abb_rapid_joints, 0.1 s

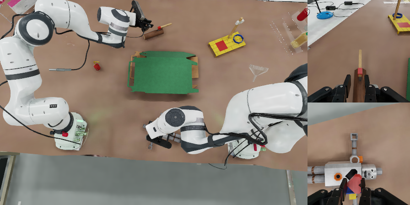R joints 70 4 22 -140 -3 153 -68, -24 -5 126, 0 15 -99, 28 95 14, 29. L joints 9 53 -54 -101 -61 182 113, 647 74 129, 35 -73 -58, -90 -43 1, 29. Camera -145 23 1114, 26 0 -96, 5 -100 1
T_ROB_R: MoveAbsJ [70.4,4.2,22.0,-140.2,-3.1,152.9,-68.5], vmax, fine, tool0;
T_ROB_R: g_MoveTo 29.3;
T_ROB_L: MoveAbsJ [9.1,52.7,-54.2,-101.3,-61.1,181.9,112.7], vmax, fine, tool0;
T_ROB_L: g_MoveTo 29.2;

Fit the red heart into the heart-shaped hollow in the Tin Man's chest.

T_ROB_R: MoveAbsJ [70.2,4.8,22.2,-139.7,-4.9,152.8,-66.2], vmax, fine, tool0;
T_ROB_R: g_MoveTo 0.0;
T_ROB_L: g_MoveTo 29.8;
